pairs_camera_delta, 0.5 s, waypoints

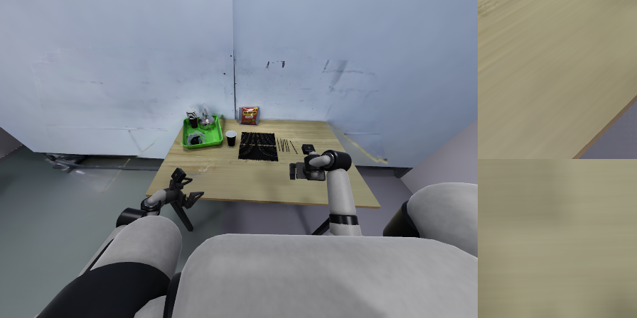R 277 69 676, 2 27 96, 100 4 -3, 89. L -186 120 653, 66 -14 74, 68 53 -51, 89. Base. Camera 699, 0 -69 -72

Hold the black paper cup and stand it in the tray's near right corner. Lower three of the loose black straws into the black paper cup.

R: position x=+0 y=+0 z=+0 rotation rx=+0.1 ry=+0.0 rz=+0.0 | L: position x=+0 y=+0 z=+0 rotation rx=+0.0 ry=+0.1 rz=+0.0 | base forward=+25 left=-4 turn_left=+0.0
